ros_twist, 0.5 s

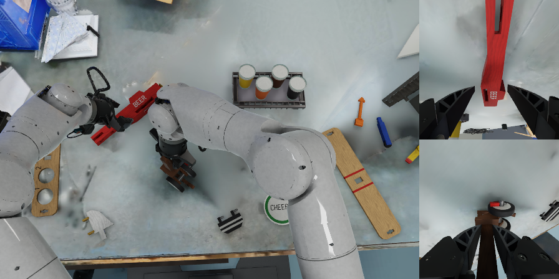R 392 104 96, -21 12 -97, -67 -74 5, 22. L 571 249 65, 32 -37 -87, 75 66 0, 75. Camera 120 6 1026, 34 -2 -94, -5 -100 0

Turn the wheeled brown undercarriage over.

right_twist: {linear: {x: 0.000, y: -0.001, z: -0.007}, angular: {x: 0.00, y: 0.00, z: 0.00}}
right_gripper: {position: 0.000}
left_twist: {linear: {x: 0.000, y: 0.000, z: 0.000}, angular: {x: 0.00, y: 0.00, z: 0.00}}
left_gripper: {position: 0.076}
